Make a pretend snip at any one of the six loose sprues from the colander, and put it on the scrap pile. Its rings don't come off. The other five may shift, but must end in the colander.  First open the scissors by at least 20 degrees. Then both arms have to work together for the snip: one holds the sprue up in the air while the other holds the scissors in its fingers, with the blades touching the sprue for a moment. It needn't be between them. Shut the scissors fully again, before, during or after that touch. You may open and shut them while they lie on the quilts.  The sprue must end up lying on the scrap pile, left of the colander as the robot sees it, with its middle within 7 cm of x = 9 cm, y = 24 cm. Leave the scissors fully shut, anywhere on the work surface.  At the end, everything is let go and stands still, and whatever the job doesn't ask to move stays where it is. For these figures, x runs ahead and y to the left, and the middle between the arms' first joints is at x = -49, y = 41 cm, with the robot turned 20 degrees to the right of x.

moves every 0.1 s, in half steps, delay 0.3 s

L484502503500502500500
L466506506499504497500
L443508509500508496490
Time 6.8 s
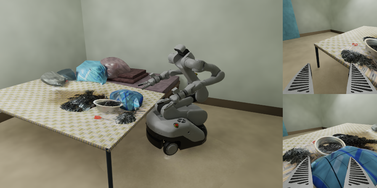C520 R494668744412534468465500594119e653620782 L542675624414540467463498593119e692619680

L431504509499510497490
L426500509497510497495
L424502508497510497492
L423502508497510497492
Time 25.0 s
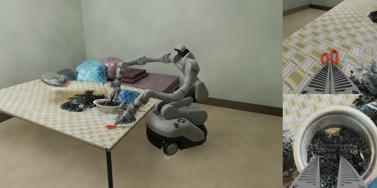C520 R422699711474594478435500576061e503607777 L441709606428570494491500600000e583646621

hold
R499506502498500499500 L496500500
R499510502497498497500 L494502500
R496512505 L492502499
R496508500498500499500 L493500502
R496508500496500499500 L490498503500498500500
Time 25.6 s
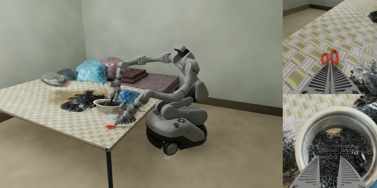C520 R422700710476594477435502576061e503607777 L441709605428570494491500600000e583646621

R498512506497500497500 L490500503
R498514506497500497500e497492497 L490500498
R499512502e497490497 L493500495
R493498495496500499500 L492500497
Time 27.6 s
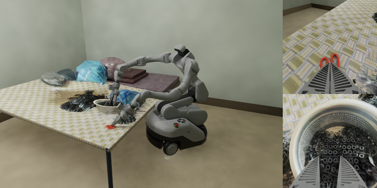C520 R420708709481593470434510574061e502608772 L435710605429570492488499599000e576643623

R503514503 L501508498
R503512503501500498478 L501506498498500499540
R503510503501500498478 L501506498498500499540
R503510503503500499491 L501504498498500499527
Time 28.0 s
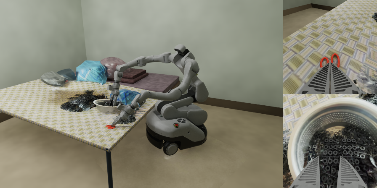C520 R420709709481593470434510574061e502609771 L434711605429570492488499599000e576643623

R503508503502500501492 L503504499499500497506
R505508504500498500492 L503506499
R502506505 L505506498
R502506505 L505506498
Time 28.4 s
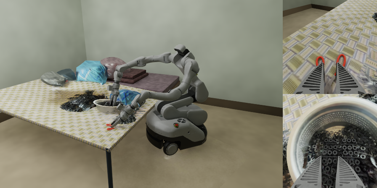C520 R420710708481594470434510574048e503609770 L434711605428569492488500599038e576643623

R502508505 L504506500
R503506503 L504506500
R503506503 L504506500
R502506505 L504506500
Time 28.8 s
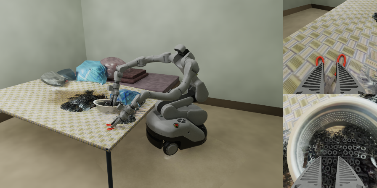C520 R420709708481593469433511574048e503609771 L434711605429569492488500599038e576643623

R502506505 L504506500
R500506504 L504504500
R500506504 L503504499
R502506505 L503504499
R502506505 L503506499
R502506505 L503504499
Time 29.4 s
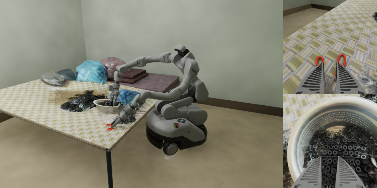C520 R420709708481593469434511574048e503609771 L434711605429570492488500599038e576643623

R502506505 L503504499
R502506505 L503504499
R502506505 L503504499
R502506505 L503504499
R500506504 L503504499
R500496504 L503500499
R500484504 L503494499
R501458503 L511488500
R498432499 L515482499500502500500
R502420488500500504490 L526488499499504502500
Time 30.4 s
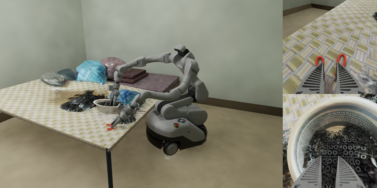C520 R420709709481594470433510574048e502608772 L435711605429570491488500599038e577643622

R510424485502498507490 L533496502499506502500
R510446489500496504490 L529504502
R510458489502496507490 L517506500
R515460482501496509490 L510504502502502501500
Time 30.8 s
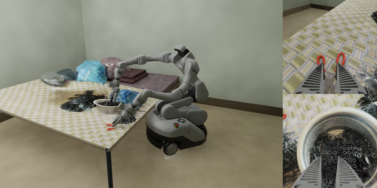C520 R422696708480594471433508574048e502603775 L439709605429570493491501600038e580645621

R517464483502496507490 L509502503
R512470490502496507490 L506500500
R509474488500496506490 L504500501501502503500
R505480491e500478511 L501498503
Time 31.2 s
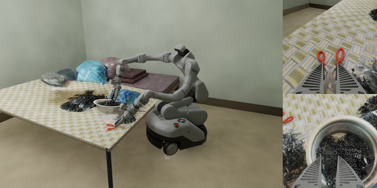C520 R425690705476593472430504572048e502601780 L443710605429570493492501600038e584646620

R503480491499500502490e497476508 L499496502
R495474490500500506490 L497494503
R499480491 L496494500
R505486493501498503490 L496494500
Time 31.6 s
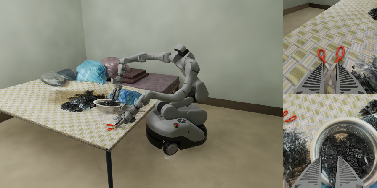C520 R427687704475593472429502571048e502599782 L444712605429570494492501600038e585647620

R505486493 L495496502
R505486493499498502490 L495498502
R502488494 L495496502
R500490496e500486504 L497494503
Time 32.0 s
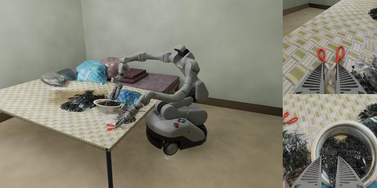C520 R428685703473592473428499570048e502597783 L444712605429570494492501600038e585647620

R498490495e499486502 L497494503
R496488494 L495494502
R500494494 L495494502
R502496494 L495494502
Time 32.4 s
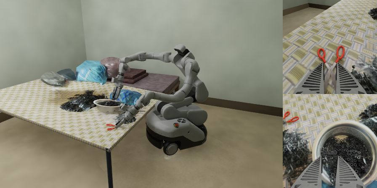C520 R428684703472592473428499570048e502596784 L444712605429570494492501600038e585647620

R502496494 L495494502
R501496496 L495494502
R501496496 L497494501
R501496496 L497496501
R501496496
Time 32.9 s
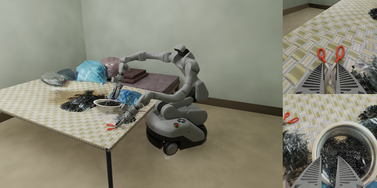C520 R428684703472592473428499570047e502596784 L444712605429570494493501600038e586647620

R501496496
R501496496
R499498497
hold
hold
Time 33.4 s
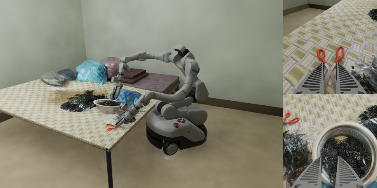C520 R428683702472592472428499569047e502596784 L444711605429570494493500600038e586647620

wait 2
L498500499
L496502500
L497504501
L499504502
L499504502
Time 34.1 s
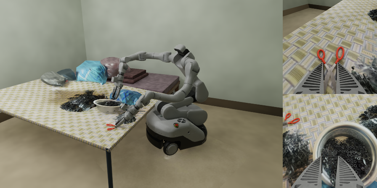C520 R428683702472592472428499570047e502595783 L443711605428569494493500600038e585647620

L499506502
L500506500
L502506501
L502506501
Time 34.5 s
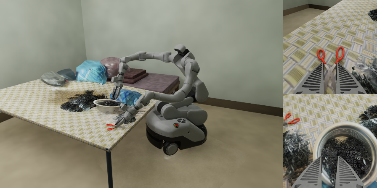C520 R428683702472592472428499569047e502595783 L443712605428569495493500600038e585647620

L502506501
L502508501
L502508501
L502508501
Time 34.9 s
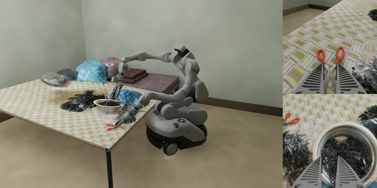C520 R428683702472592472428499569047e502595783 L443712605428569495493500600038e585647620

L502508501
L504508501499500497461
L500500500500500500461
L500500500500500500481
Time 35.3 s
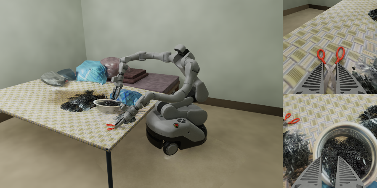C520 R428683702472592472428499569047e502595783 L442712605428569495493500600038e585647620

L502502501500500500485
L502502501500500500485
L500502500500500500485
R509500486499496502490 L500494500
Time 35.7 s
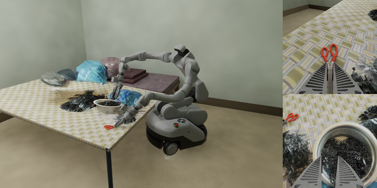C520 R428683702472592472428499569047e502595784 L442712605428569494493500600016e585647620

R517502470497494503490 L501488503
R527504455496492505490 L500478504501500498487
R538506444495490502490 L500472504501500498487
R543506437493490502490 L498468506500498500487
R541506434494488504490 L498470512506496502490
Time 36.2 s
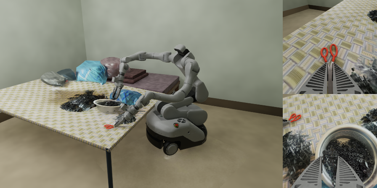C520 R430683697471591470425498567047e502596783 L442710606428569495493500600014e585647620

R544508433494488504490 L495472519510494502490
R544506433494488504490 L494474521511494500490
R529506457496492500490 L496482516508496501490
R529508457496492500490e502524490 L495482519512492502490
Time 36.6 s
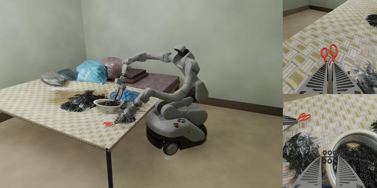C520 R438684684471588464420498560047e502598782 L441704608427569495490496599014e584647621

R535512445494490504490e502532488 L494480528516490502490
R549526441495488502490 L492480540520490503490
R531516462496492500490 L495488526512494502490
R528512459495492502490 L496488528513494500490
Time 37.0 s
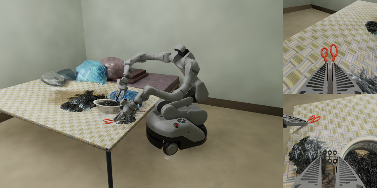C520 R444684673471586459417498555047e502601780 L440699611427568498485487598014e582648625

R535516445492490504490 L495484530519488501490
R545522436493488502490 L489476541522488504490
R533518463496492500490 L493486531514494503490e494504515
R531518462496494500490e504528484 L493486530515494501490e494504517
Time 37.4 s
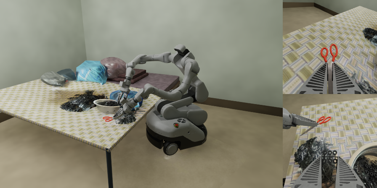C520 R449687664471584453413498550047e502605778 L439695616425566500478476595014e580650630

R531520456497494501490 L497484520515490501490
R534520455498494499490 L492480533516490502490
R521514467 L494486528513494500490
R515510478 L493488530512496502490
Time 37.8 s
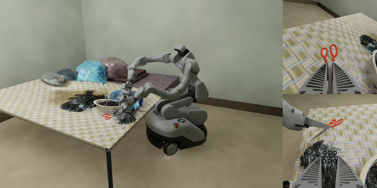C520 R455690655473582449411498545047e503608775 L437691621424564503473464590014e578651636

R511510483 L495488526512494502490
R510508485 L497490526511494500490e500504513
R511508487 L497494525509496499490e503502503
R509506493 L501504503
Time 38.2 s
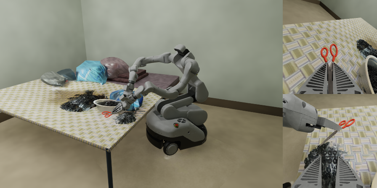C520 R458691649473581448410498543047e503610771 L435688626422563505470456585014e576652641

R507506498 L501506503
R504504501 L501506509
R504504501 L500506511502498501490
R504504501 L500504511e512506490
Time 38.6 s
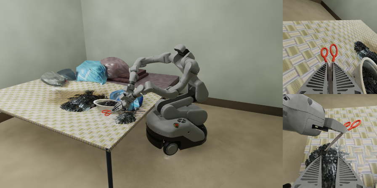C520 R459691647473581448410498543047e503611769 L435687629422562506468453582014e576653643

R504504501 L502506507e514502480
R504504501 L505514491
R504504501 L505512498
L503508503
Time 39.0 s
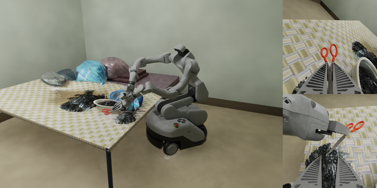C520 R459692647474581448410498543047e503611769 L434686632421561507469451581014e577653643

L502504501e503500491
Le503500491
L505508493
L503508497
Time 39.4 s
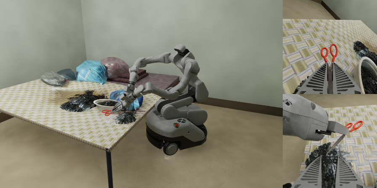C520 R459692648474582449410499544047e503611769 L434687633421562507469451581014e577653642

L503506497
L503504497
L503504497
L503504497
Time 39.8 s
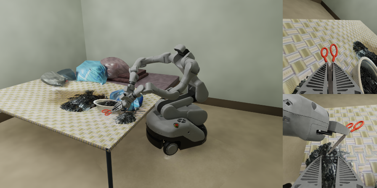C520 R459692648474582448410499544047e503611769 L434688632422562506468452582014e578653641

L503504497
L503504497
L503504499
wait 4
L500504500
L500508500
L500510500
L500508500
L498506499e509498476
L498504499e510496472
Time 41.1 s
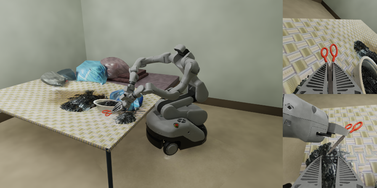C520 R459692648474582448410499544047e503611769 L435689632422562506468452582014e578653640

L501510485
L500508494
L500500500
hold
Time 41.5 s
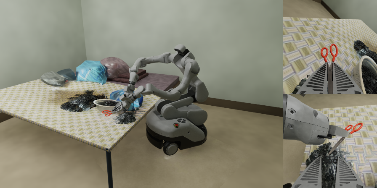C520 R459692648474582448410499544047e503611769 L435690632422562506468452582014e580653637

hold
hold
L499502502
L499504502
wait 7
L500494494
L499488485498502499490
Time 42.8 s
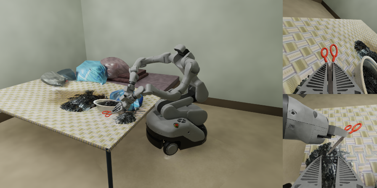C520 R459692648474582449410499544047e503611769 L435690632422562506468452582014e580653636

L504492465490506498490
R499502502 L505496453484510498490
R504508508503502497490 L512516438474514495490e513466424
R505516515508502496490 L517530432468516495490e519460415
R500512513507502498490 L511516442477508498490
R501514515508504496490 L511516442477508498490
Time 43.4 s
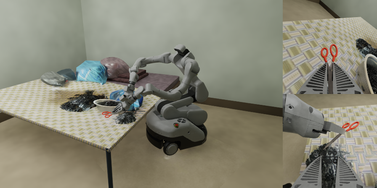C520 R460693648475582449410500544047e503611769 L436692627424565506474462589014e581650629

R504522523512506496490 L512526445472516496490
R500516517510504497490 L510516450480510497490
R501516515510502497490 L508510450480508497490
R503520520510502495490 L506518455475512497490
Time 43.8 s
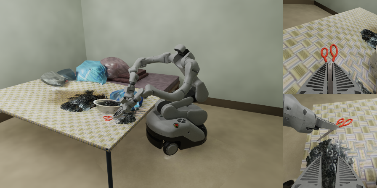C520 R461696651476586454412500547047e503611767 L439699617427568501483480596014e583644618

R502518518510502497490 L507514453479510499490
R499518515507502498490 L503512463485506499490
R500518511 L502514471489504500490
R502516511504502500490 L499512478491504501490e504486484
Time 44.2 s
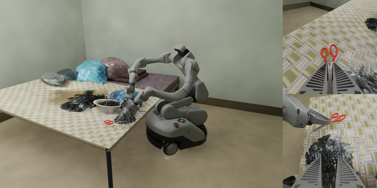C520 R462699653478589459412500548047e503611764 L442704609428570497490494599014e585639612

R503514510 L499506485494504500490e502488488
R501516509 L497500486
R501518509 L494502493
R502518507 L494504498
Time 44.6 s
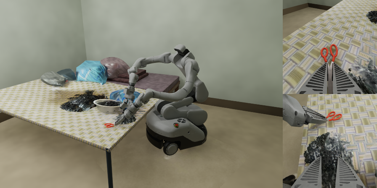C520 R462700654478589460413500549047e503611763 L443709606429571495493500600014e585637610

R502516505 L496504499
R500516506 L496504500
R500516506 L496506500
R500516506 L495506502
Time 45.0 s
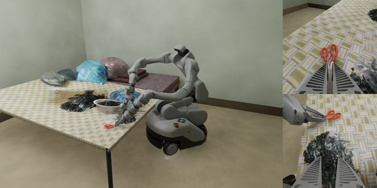C520 R462701654478589461413500549047e503612763 L443710605429570495493500600013e585637609

R500514504 L497502503
R500510504502500501517 L497500503499500502523
R500510506502500501517 L497498501499500502523
R498510506502500501512 L497498501500500500518
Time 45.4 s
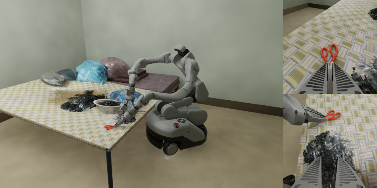C520 R462702654478589461413500549047e503612763 L442711605429570495493501600013e585637610

R498510506 L497494501
R500508506 L497494501
R500508506 L497494501
R500508506 L497494501
